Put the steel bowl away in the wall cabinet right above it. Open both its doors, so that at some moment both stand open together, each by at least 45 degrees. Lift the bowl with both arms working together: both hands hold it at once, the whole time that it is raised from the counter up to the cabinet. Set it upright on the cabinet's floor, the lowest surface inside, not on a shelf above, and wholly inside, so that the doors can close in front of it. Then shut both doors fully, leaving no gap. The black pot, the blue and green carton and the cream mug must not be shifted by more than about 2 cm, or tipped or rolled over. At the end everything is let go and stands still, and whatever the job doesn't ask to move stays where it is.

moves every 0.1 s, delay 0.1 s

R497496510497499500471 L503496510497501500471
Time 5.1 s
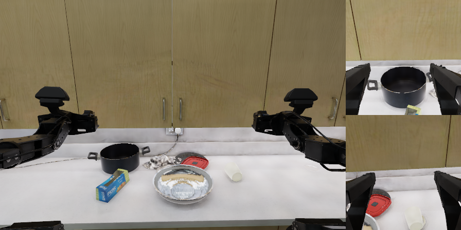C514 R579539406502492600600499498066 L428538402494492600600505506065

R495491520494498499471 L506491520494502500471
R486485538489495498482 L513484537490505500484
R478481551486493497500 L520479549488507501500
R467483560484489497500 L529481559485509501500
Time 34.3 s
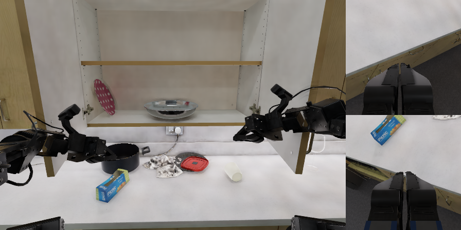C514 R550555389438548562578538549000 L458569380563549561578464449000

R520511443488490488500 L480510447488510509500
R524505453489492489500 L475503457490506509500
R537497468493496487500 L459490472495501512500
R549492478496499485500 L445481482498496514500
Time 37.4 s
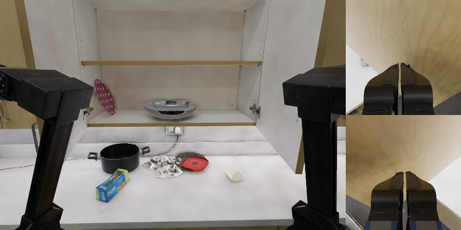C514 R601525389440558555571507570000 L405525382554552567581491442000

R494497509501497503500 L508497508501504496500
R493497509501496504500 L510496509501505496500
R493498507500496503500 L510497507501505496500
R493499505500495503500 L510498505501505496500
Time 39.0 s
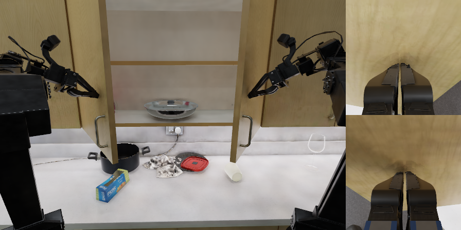C514 R560523407428552545559513580000 L445522402573540555566480427000

R454503540504504501500 L548503540503499497500
R456502543505505500500 L545502543504497497500
R459499547506506500500 L542500546504496498500
R462499550507507500500 L540499548505495498500
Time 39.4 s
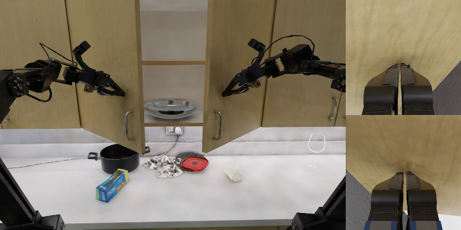C514 R543524421429549550562511578000 L461523417574535558566479428000

R467499550507508500500 L535499550505494499500
R470497550508508500500 L532498550506493499500
R476497548508508500500 L527497547506492499500
R479497546508508500500 L523496545506492499500
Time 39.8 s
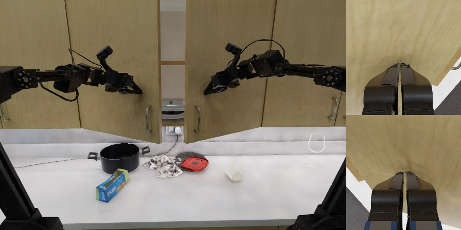C514 R530525439433544559569507572000 L472524435570530565571480432000

R484495543508509500500 L520495541506492499500
R486495540508509500500 L518495538506492499500
R489493536508508500500 L515493533506493500500
R491493533508508500500 L513493530506493500500
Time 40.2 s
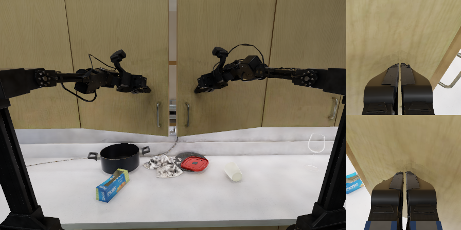C514 R523526454439539569575503566000 L478524451563525573578482439000

R493493529508507500500 L510493528506493500500
R495493527508507500500 L509493526506493500500
R497491524508506500500 L508491522506494500500
R498490523508506500500 L507491520506494500500
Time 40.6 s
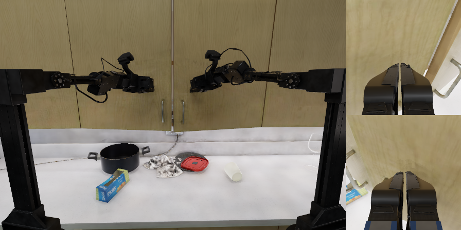C514 R520526465445534576581499559000 L481525462556522580583484446000

R498491520507506500500 L506491517506494500500
R499490518507506500500 L505490515506495500500
R500489515507505499500 L505489513506495500500
R500489513507504499500 L504489511505496501500
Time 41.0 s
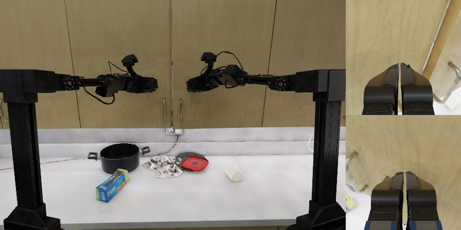C514 R519527472450529581585497553000 L481525469550518585587485453000

R501488509506504500500 L504489507505496501500
R501489506506504500500 L504489504505496501500
R501489504505502499500 L504490502504498501500
R501488503504501499500 L504489501504500501500
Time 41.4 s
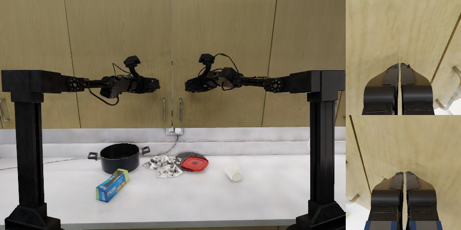C514 R519527476453526585587495549000 L481525473545516588589485457000

R501489503 L503489501503501501500
R503489504 L503489501503501502500
R503488503 L503489501503501502500
R503489503 L502489501503501501500
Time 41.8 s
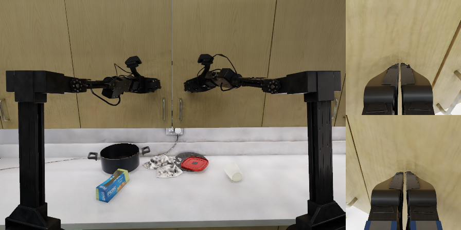C514 R518527478454526585587494549000 L482525475545515588589486457000

R503488503 L501489500
R504490503 L500489501
R505488503503501500500 L500490500503500502500
R507490503503502500500 L498490500503499502500
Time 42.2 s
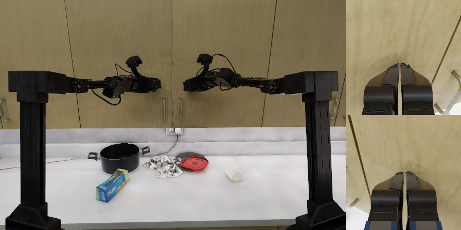C514 R517526478453526584586494550000 L483525476546515588589485456000

R508489498503501500500 L497490495503500501500
R510490493503501499500 L496490491503500501500
R513491480503499499520 L493491477503501501520
R516487466503498499520 L490489464503503502520
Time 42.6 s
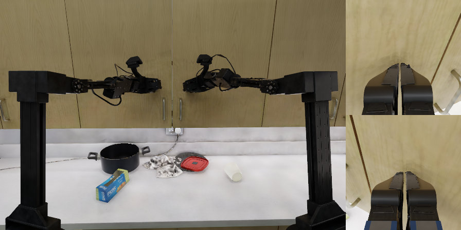C514 R517528477452526584586495551002 L483526475546515587589486456003

R520482455504498500534 L486484452503504501533
R521483449504497501522 L485486447502505500521
R519486451503497501531 L486487449503504500530
R518489456502498501521 L488490453502504501521
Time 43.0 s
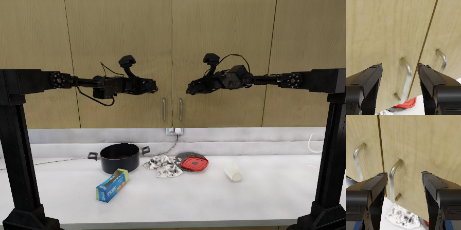C514 R521526463448525581583493555041 L480525461550515585586486452042

R515491468502499500518 L491492465502503501517
R512492479502500500509 L493494476502502501508
R510494489502500499505 L496495486
R509494494 L497496491
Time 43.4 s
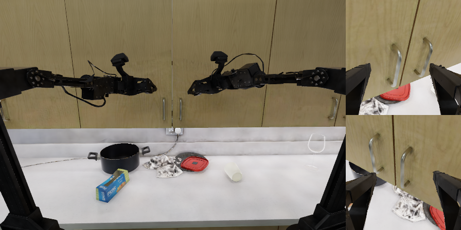C514 R523525453445525580582495558064 L478524451553514584585485449064

R508494496 L497495493502501502500
R507495497 L498495494502501502500
R507494497 L498495495502500502500
R507494497 L498495495
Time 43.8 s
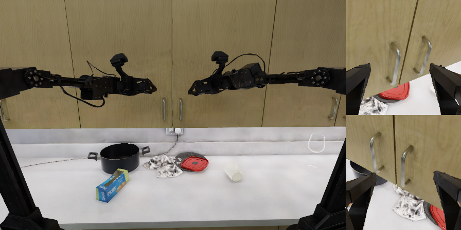C514 R524525453445525580581495558064 L477524450553514583584485449064

R506495498 L498496496
R504497499 L499498497
R502499499
hold
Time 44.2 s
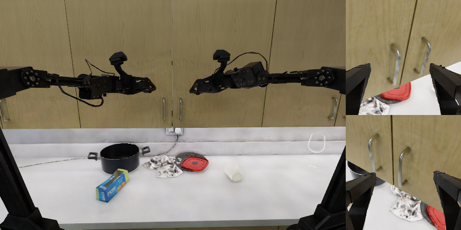C514 R525524452446524581582493557064 L477523449553514584585487448064

hold
hold
hold
hold
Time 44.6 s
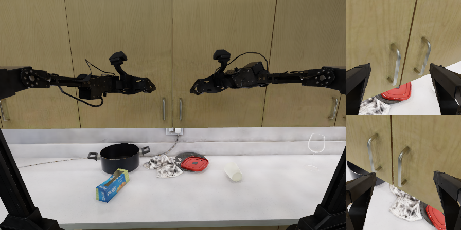C514 R526524452446524581582493557064 L477523449553514584585487448064

hold
hold
hold
hold
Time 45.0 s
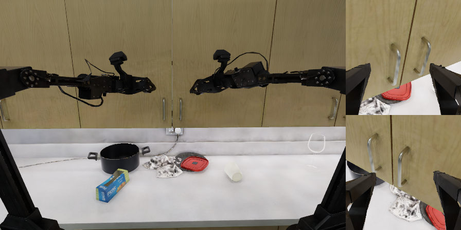C514 R526524452446524581582493557064 L477522449553514584585488448064

hold
hold
hold
hold
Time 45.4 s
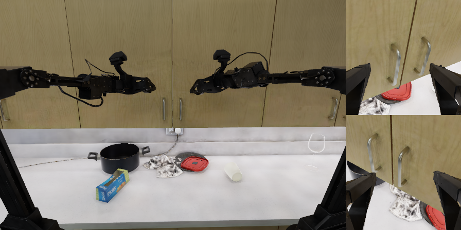C514 R526524452446524581582493557064 L477522449553514584585488448064

done
